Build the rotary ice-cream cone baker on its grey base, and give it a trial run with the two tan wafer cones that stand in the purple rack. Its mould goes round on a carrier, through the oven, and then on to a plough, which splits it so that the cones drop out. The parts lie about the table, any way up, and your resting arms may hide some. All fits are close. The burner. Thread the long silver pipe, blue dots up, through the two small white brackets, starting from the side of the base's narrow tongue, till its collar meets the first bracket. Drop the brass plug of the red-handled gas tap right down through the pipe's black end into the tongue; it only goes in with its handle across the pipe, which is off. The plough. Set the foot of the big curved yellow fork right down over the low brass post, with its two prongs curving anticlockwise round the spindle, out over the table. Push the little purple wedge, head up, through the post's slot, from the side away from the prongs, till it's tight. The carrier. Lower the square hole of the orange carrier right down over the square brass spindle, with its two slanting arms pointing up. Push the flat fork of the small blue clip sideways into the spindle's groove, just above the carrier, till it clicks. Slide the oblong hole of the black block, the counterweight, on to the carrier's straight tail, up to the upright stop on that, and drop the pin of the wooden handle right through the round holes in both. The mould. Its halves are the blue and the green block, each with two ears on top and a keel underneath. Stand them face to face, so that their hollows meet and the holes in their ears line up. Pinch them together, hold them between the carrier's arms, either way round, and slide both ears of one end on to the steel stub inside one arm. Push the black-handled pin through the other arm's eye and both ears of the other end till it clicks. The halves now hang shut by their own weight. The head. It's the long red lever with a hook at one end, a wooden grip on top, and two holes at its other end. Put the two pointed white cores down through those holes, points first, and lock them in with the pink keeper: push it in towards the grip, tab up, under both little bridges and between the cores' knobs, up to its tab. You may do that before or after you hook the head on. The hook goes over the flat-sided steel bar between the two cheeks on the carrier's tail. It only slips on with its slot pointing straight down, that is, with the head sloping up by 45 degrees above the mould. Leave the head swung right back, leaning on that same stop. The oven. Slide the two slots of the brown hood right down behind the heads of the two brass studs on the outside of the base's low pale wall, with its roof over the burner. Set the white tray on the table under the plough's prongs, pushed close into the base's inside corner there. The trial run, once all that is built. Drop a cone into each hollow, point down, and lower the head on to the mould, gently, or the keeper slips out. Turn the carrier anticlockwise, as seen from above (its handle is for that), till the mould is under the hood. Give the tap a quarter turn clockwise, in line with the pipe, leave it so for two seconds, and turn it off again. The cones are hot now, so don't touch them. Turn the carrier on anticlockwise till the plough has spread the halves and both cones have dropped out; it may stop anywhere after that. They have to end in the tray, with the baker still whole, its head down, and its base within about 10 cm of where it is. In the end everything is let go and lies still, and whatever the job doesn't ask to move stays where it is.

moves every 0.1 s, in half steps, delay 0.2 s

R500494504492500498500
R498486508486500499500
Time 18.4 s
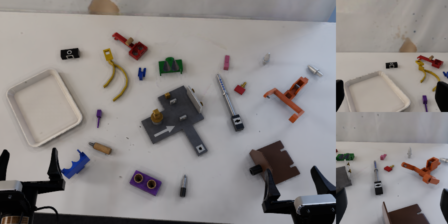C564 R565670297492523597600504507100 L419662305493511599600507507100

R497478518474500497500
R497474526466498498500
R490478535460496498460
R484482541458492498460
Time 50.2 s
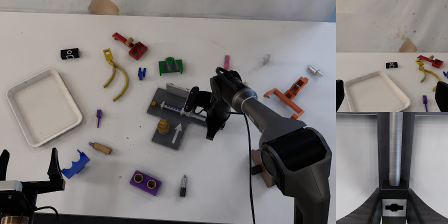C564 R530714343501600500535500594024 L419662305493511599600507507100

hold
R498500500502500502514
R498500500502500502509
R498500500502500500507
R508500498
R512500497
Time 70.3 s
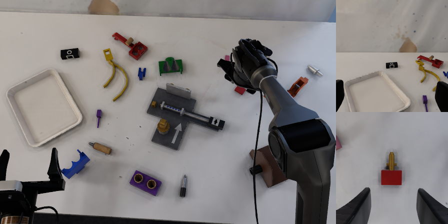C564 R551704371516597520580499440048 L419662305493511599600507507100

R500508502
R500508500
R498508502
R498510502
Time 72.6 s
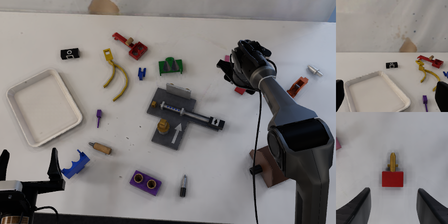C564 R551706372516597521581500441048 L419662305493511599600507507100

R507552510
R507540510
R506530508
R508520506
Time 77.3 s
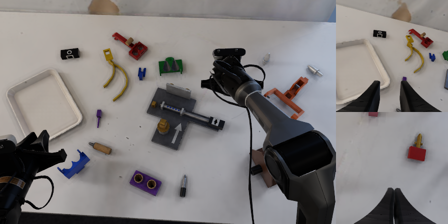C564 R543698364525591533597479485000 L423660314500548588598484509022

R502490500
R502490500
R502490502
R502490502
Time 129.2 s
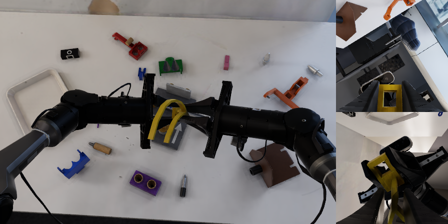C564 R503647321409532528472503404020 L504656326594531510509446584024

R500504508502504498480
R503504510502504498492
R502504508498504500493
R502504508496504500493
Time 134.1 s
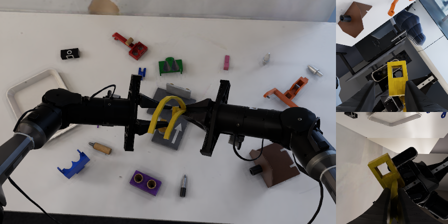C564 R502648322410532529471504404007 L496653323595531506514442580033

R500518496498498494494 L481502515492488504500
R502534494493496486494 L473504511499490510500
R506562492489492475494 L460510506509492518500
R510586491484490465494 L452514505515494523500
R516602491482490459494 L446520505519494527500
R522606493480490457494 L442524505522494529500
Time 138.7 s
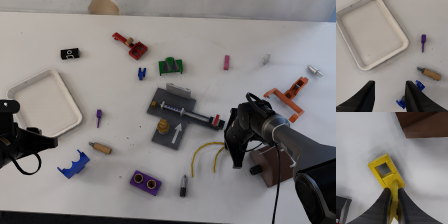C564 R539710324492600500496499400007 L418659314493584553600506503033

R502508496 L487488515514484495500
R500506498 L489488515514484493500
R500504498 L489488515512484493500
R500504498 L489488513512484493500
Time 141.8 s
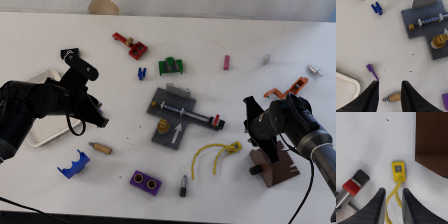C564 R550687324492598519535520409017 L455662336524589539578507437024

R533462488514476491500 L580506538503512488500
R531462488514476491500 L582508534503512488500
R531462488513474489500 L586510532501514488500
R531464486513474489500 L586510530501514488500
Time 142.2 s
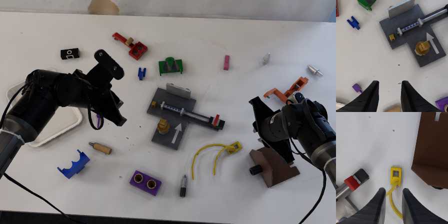C564 R555682323493597525549525416017 L467665339530589533565506424024

R531464484513476487500 L587514525501512488500
R531466484513476487500 L587516521501512488500
R531466484513476487500 L589516519501512488500
R523474487510484491500 L561506521501502488500
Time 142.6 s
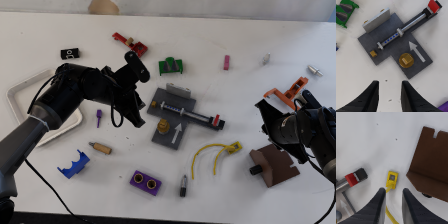C564 R559677321495595531562528426017 L481670339536590526550505413024

R523476487509484489500 L561508517501502488500
R525474485509482487500 L569512514501504488500
R529470482511478485500 L583518510501508488500
R521476485509484489500 L563510513499500488500
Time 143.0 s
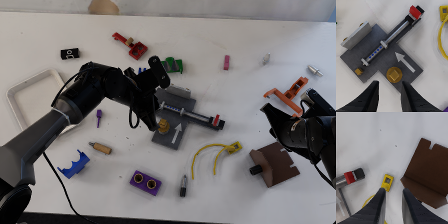C564 R562673320496593536571528435017 L492673338539590520537504407024

R521476485509484487500 L563512511499500488500
R521474483509484487500 L568516506499502488500
R527470481511480483500 L580522502499508488500
R521478485509486487500 L560512507499500488500
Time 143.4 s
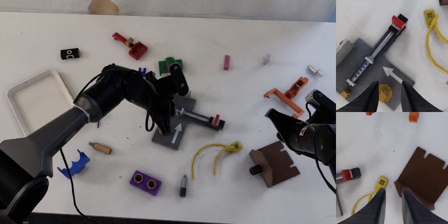C564 R565670318498591541579526444017 L502678336542590514525503403024

R519478485509484487500 L560514505499498488500
R521476483509484485500 L566516501499500488500
R525472481511480481500 L578524494499504490500
R519478483509486485500 L558516501497498490500
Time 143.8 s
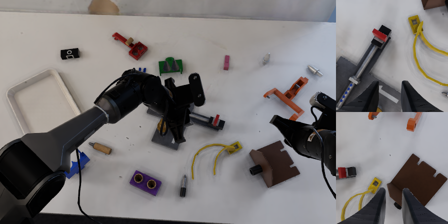C564 R568667315500589545585523454017 L512683332544589508513502401024

R519480483507486486500 L558516499497498490500
R519478481509484483500 L562520495497500490500
R523476477509482481500 L573526486497504490500
R517480481507486486500 L556518495497498490500
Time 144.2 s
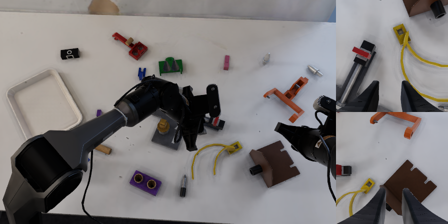C564 R571664313503587550591518463017 L521688328545589502501502400024

R517480481507486484500 L550518497497494490500
R517480481507486484500 L548516501497492490500
R519480479507486482500 L548516501497492490500
R517482481507488484500 L542514504497490490500
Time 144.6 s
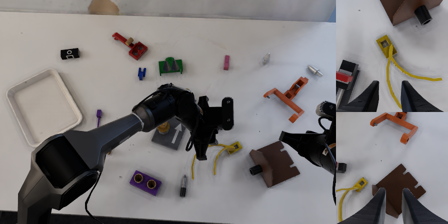C564 R574661310506584554595511472017 L529693323546589497491501400024

R513486483505490488500 L535512512497486490500
R511488487505492490500 L529512520497482490500
R509488487506494492500 L525510523498480492500
R507488490504496492500 L523508523498480492500
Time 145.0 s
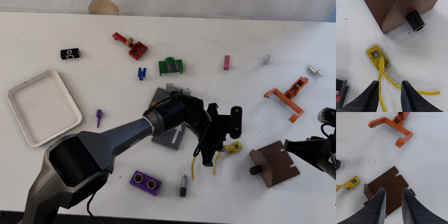C564 R576659308509582556598504479017 L533697320546589494486501401024

R506488492504498494500 L521502523498480492500
R506490492504496494500 L519500525498480492500
R506490492504496494500 L519502525498480492500
R506490492504496496500 L519502523498478492500
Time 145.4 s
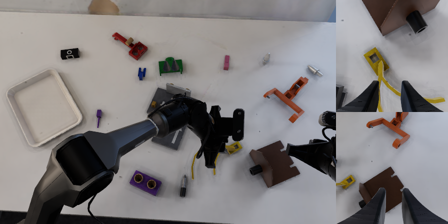C564 R577659307510581558598501481017 L535700320546589494485501401024

R506490494504498496500 L517498523498478492500
R504490494 L515494523498478492500
R502492494 L513492523498480492500
R502494494 L511492523498480492500
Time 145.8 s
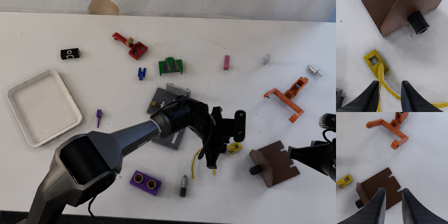C564 R577658307511580558599499483017 L535701320546589494485502401024

R502494496 L511492523498478492500
R502494496 L511490525498478492500
R502494496 L511490523496478492500
R502494496 L511492523496480492500
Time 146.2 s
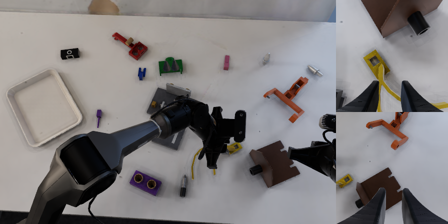C564 R577658306511580559599499483017 L536701320546588495485502401024

R502494496 L511492523496480492500
R500496498 L509492524496478492500
R500496498 L507492524496478492500
L507492524496478494500
L507492524498480494500
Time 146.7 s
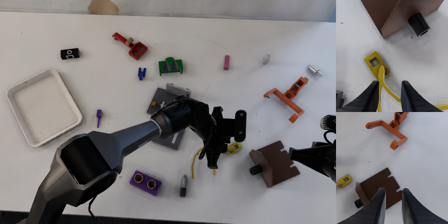C564 R577658306512580559599498483017 L536701320547588494485502401024

L507492524498480494500
L507492524498480494500
L507492524498478494500
L507492524498480494500
L507492524498480494500
L507492524498480494500
L507492524498480494500
L507492524498480494500
L507492524498480494500
L507492522498482494500
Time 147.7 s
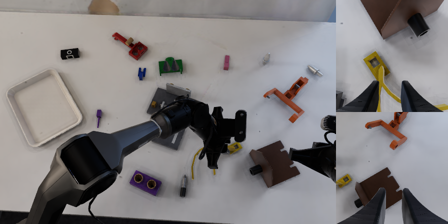C564 R578657306512580559599498483017 L536701320547588495486502401024

L503494518498486496500
L501496512498490496500
L500496508498492498500
L500496508498494498500
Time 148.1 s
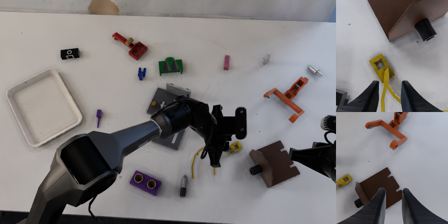C564 R578657306512580559599498483017 L537701322549587497491502400024

L500498506496494498500
L498498506498494498500
L498498506498494498500
L498498506498494498500
L508512506496496500500
L516528505496500500500
L522538505
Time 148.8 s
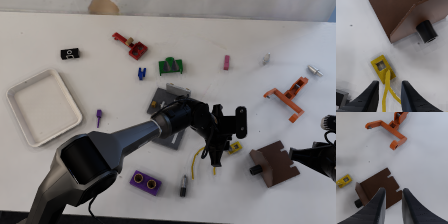C564 R578657306512580559599498483017 L538701322549587498491502400024

L522542501
L520534499
L520524499
L516514499
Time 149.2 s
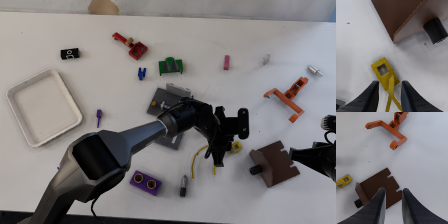C564 R578657306512580559599498483017 L540708323548588496491500400024

L514508499
L510504499500498498476
L508500500500498498476
L506498500500498498490
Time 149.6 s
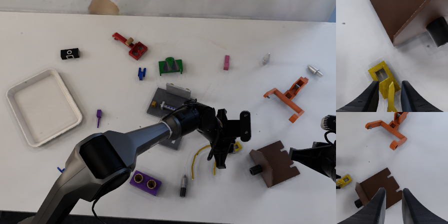C564 R578657306512580559599498483017 L542710323548588496491501400010

L506498500500498498494
L506500500500498498494
L504500500500498498494
L504476500
L504452498
L502444498
L502438498
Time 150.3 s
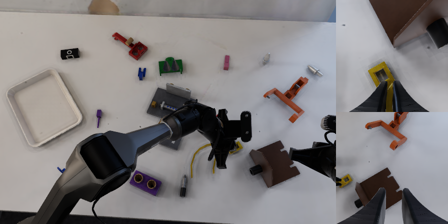C564 R578657306512580559599498483017 L542709323548588496491501400007

L502454498
L502470498
L502480498
L502482498
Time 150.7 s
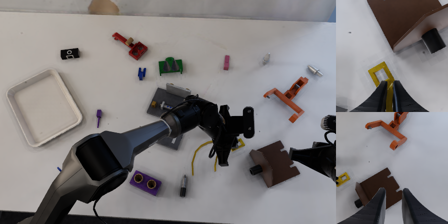C564 R578657306512580559599498483017 L542704323548587496491501400007

L502482498
L502484498
L502484498
L502484498
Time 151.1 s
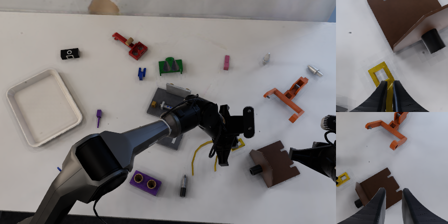C564 R578657306512580559599498483017 L542703323548587496491501400007

L502488500
L500492500
hold
hold
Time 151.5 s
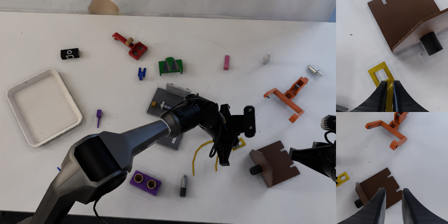C564 R578657306512580559599498483017 L543702323549587496492501400007

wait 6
L491488517500494498494
L482474533502490496494
L465466550504482496494
L447466563504476498494
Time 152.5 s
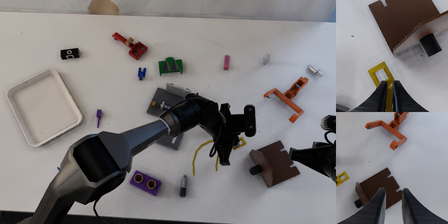C564 R578657306512580559599498483017 L543699323550587498493501400007

L445474563504476498494
L441482563504474498494
L435486564502474498494
L431488564502472500494
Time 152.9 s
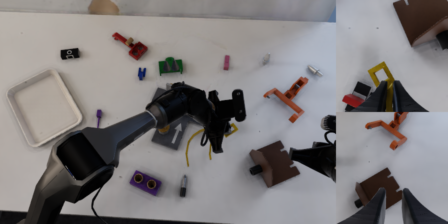C564 R578657306512580559599498483017 L534693332551586505505503400007

L452492547502480500494
L448494543502480500494
L440494543502478500494
L429492550502472500494
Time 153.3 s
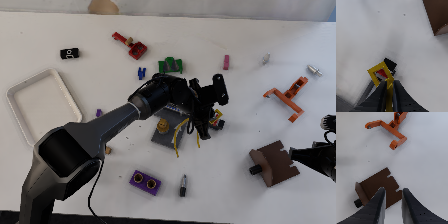C564 R578657306512580559599498483017 L525691340550586511517503401007

L446496543502478500494
L442496541502478500494
L434496540502476500494
L424494542502474500494
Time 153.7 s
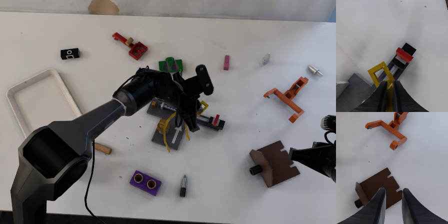C564 R578657306512580559599498483017 L515689346548586517528503404007

L444496535502480500494
L440498533502478500494
L429502530500476500494
L418504532500472502494
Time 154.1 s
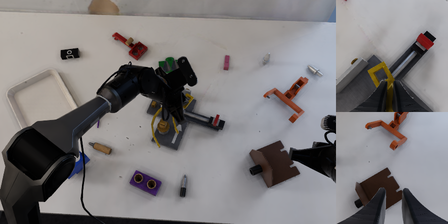C564 R578657306512580559599498483017 L505688350545586522539503408007

L437502527502478502494
L437512521500480502494
L435522515498480502494
L433526512496478502494
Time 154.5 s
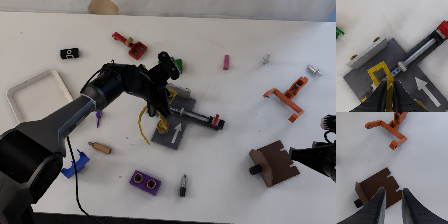C564 R578657306512580559599498483017 L494688353541587527550503413007

L441524513496480502494
L460528510498486502494
L476530507500490502494
L482532507500494500494
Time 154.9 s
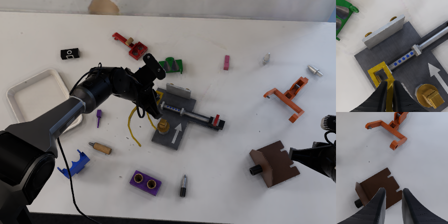C564 R578657306512580559599498483017 L485691354537589528558501418007

L486532507
L490530507
L494532506
L494534506
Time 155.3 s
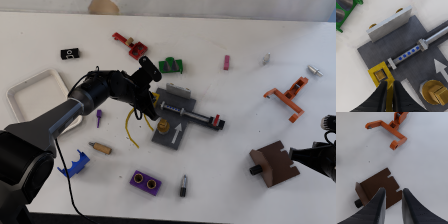C564 R578657306512580559599498483017 L484694354537589529559502419007

L494532506
L494532504
L494532504
L494528504
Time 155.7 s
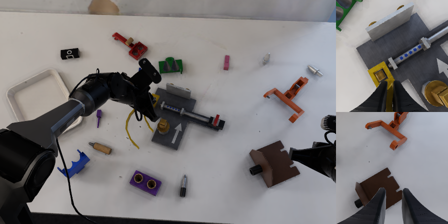C564 R578657306512580559599498483017 L484696354537588529559502419007

L494522504
L494518504
L494518504
L494518504
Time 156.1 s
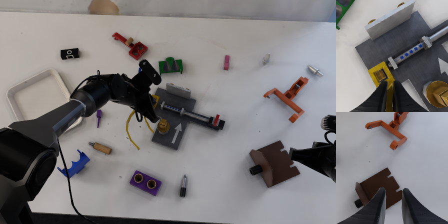C564 R578657306512580559599498483017 L484697354537588529559502419007

L494518504
L494518504
L494518504
L494518504
L494514502
L496508502
L498504502
hold
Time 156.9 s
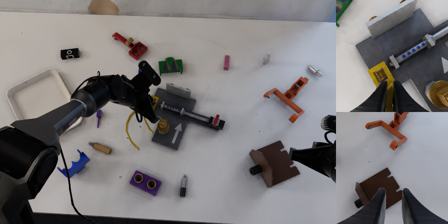C564 R578657306512580559599498483017 L483699354536589529560501420007

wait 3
L500506502500498502494
L500510502
L500514502
L500516502500498504494
L500512500
L502506498
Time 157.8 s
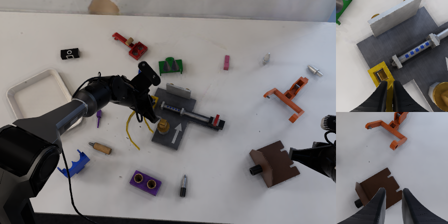C564 R578657306512580559599498483017 L483701355536589529561502421007

L504502496
L504502496
L504502496
L504500496
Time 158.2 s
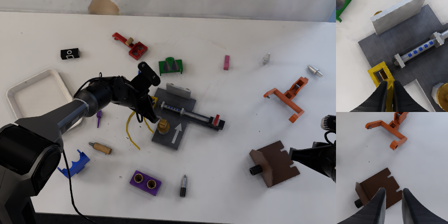C564 R578657306512580559599498483017 L482702355534589529562502421007

L504502496
L504502494
L504502494
L504500496
L504500496
L504500496
L504500496
L504500496
L504500496
L504500496
L502500498
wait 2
L502504498
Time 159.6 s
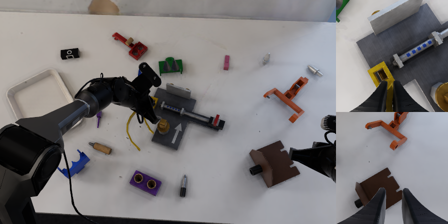C564 R578657306512580559599498483017 L483702355534589529561502421007

L502508498
L502510498
L502512498
L502514498
L502514498
L500512498
